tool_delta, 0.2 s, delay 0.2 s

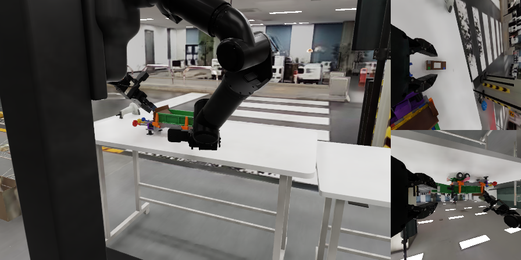R 39 278 1103, 4 -1 100, 2 -100 -1, 41. L -237 323 1536, 51 70 51, 71 -1 -70, 59. Camera 412, 0 27 96, 100 0 0

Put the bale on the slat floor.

R500500500500500500501 L492498515500499500501
